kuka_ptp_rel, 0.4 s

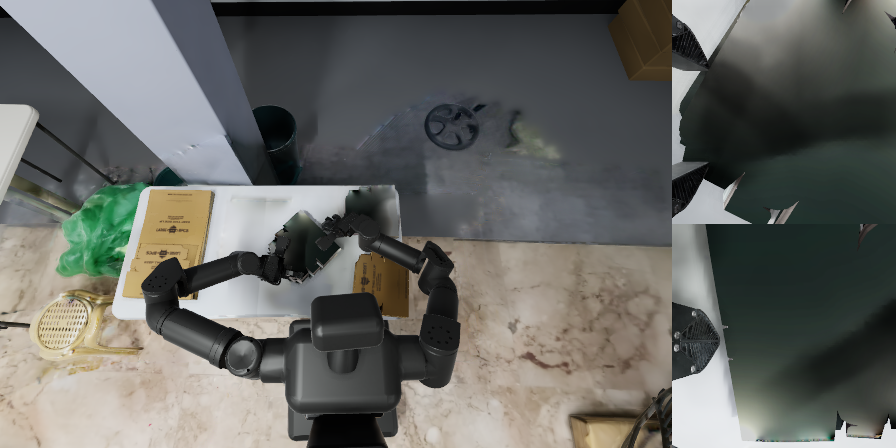R joints -52 -23 75 -85 32 13 54, 503 67 52, 27 39 -88, 64 61 47, 0. L joints 96 113 62 -121 125 32 42, 291 205 43, 8 -18 -98, -24 -96 16, 82. Camera 64 12 1314, 33 0 -94, 0 -100 0

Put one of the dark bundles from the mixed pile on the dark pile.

R: PTP_REL {A1 0.72, A2 0.45, A3 -0.08, A4 -0.67, A5 -0.30, A6 -0.04, A7 -0.21}
L: PTP_REL {A1 0.12, A2 0.34, A3 0.46, A4 -0.08, A5 -0.38, A6 -1.21, A7 -0.36}
L: GRIP(82.0)
